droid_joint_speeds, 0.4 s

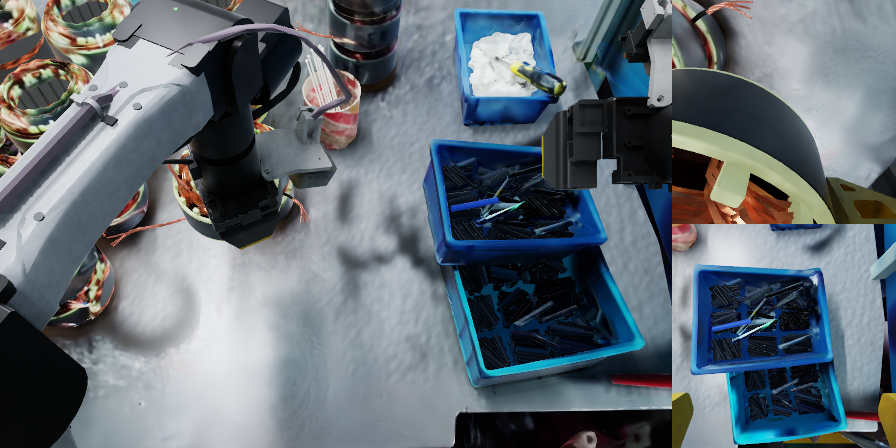R joints -14 76 99 -84 -6 -10, 272 -278 318, 50 -1 -86, -3 -100 -1, 94. L joints -29 108 107 -89 0 38, 306 64 187, 1 1 -100, -92 -40 -2, 31. Camera -15 -21 715, 50 -2 -86, -4 -100 0

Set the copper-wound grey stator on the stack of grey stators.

[0.00, 0.00, 0.00, 0.00, 0.00, 0.00, 0.00, 0.14, 0.44, 0.59, -0.09, 0.00, 0.13, 1.00]
